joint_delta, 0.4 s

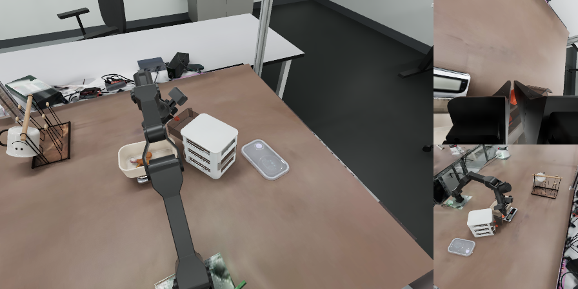R joints -4 140 134 -53 25 -28, 582 -112 133, 44 -45 -78, 16 -82 56, 5. Camera -120 -1 736, 62 -26 -74, -39 -92 0

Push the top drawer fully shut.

R486492506439498489499
